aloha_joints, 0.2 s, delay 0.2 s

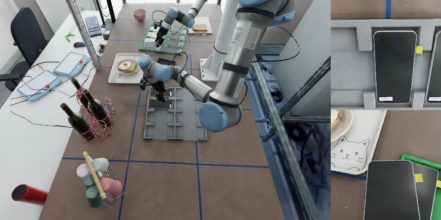R joints 31 -74 99 -59 86 58, 503 -251 71, 46 10 -88, 20 -98 -1, 76. L joints -48 -108 -101 -81 -135 -42, 410 382 97, -32 0 -95, -1 -100 1, 88. Camera 369 1127 995, 3 -58 -82, -100 -4 -1
[-0.837, -1.877, -1.760, -1.410, -2.351, -0.731, 1.00, 0.544, -1.294, 1.730, -1.029, 1.499, 1.015, 0.87]

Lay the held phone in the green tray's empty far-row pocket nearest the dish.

[-0.837, -1.877, -1.760, -1.410, -2.351, -0.733, 1.00, 0.620, -1.429, 1.738, -1.047, 1.477, 1.279, 0.40]
